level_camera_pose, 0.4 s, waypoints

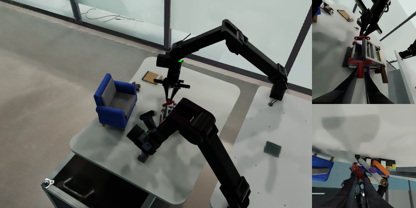R 55 959 878, -17 71 -69, 98 14 -10, 14. L 35 957 729, 38 39 84, 80 -60 -9, 15. Camera 1024, 0 75 66, 100 0 0
R514740469483571431598514490014 L509739432538539584580440491015

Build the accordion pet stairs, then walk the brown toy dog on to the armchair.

R514739468482568429598515489000 L509739432538539584580440491000
